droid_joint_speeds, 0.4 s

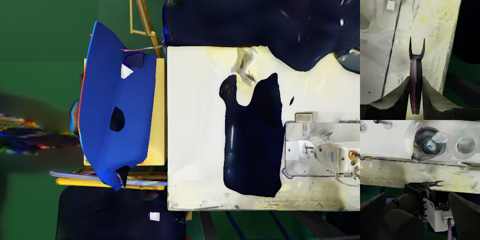R joints -11 86 109 -88 -6 -10, 274 -272 297, 44 2 -90, 0 -100 -2, 87. L joints -68 123 96 -18 13 12, 184 -296 82, 5 -72 -69, -100 -8 1, 16. Camera 485 308 803, 0 1 -100, -9 -100 -1

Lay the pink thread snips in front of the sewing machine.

[0.00, 0.00, 0.00, 0.00, 0.00, 0.00, 0.00, -0.08, 0.84, 1.25, -0.43, 0.03, 0.00, 1.00]
